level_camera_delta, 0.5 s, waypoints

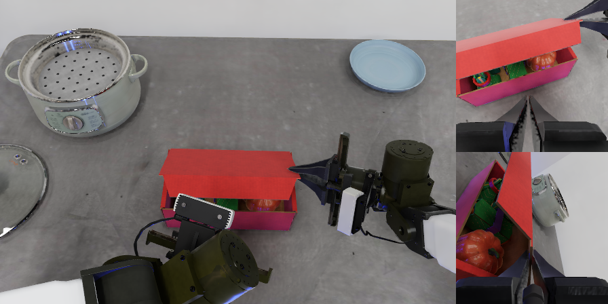R 125 551 345, -88 26 40, 1 -82 57, 3. L -2 518 215, 24 67 70, 94 1 -34, 0. Camera 689, 1 82 57, 100 -1 0

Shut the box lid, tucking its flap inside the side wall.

R499511494518500499497 L500500500500500500500
